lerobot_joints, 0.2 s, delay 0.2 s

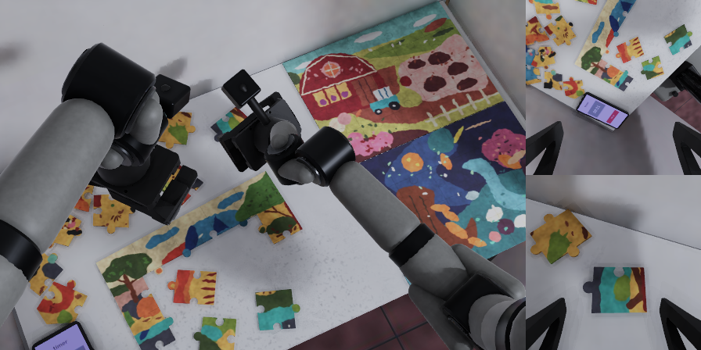R joints -12 8 -24 -94 13 50 -1, 584 -21 50, 65 33 -68, 46 -89 1, 76. L joints -99 42 -78 -93 84 82 -19, 395 147 315, -2 -3 -100, -69 -73 3, 89. Camera 46 102 1095, 39 -12 -91, -28 -96 0
{"right_j1.pos": -12.3, "right_j2.pos": 8.5, "right_j3.pos": -24.3, "right_j4.pos": -94.2, "right_j5.pos": 13.3, "right_j6.pos": 50.3, "right_j7.pos": -1.2, "right_grip.pos": 84, "left_j1.pos": -99.1, "left_j2.pos": 42.3, "left_j3.pos": -78.2, "left_j4.pos": -92.8, "left_j5.pos": 83.9, "left_j6.pos": 82.0, "left_j7.pos": -19.4, "left_grip.pos": 99}

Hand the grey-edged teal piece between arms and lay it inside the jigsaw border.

{"right_j1.pos": -12.3, "right_j2.pos": 7.3, "right_j3.pos": -23.6, "right_j4.pos": -91.7, "right_j5.pos": 12.8, "right_j6.pos": 48.7, "right_j7.pos": -1.2, "right_grip.pos": 85, "left_j1.pos": -99.1, "left_j2.pos": 42.3, "left_j3.pos": -78.2, "left_j4.pos": -92.8, "left_j5.pos": 83.9, "left_j6.pos": 82.0, "left_j7.pos": -19.4, "left_grip.pos": 99}
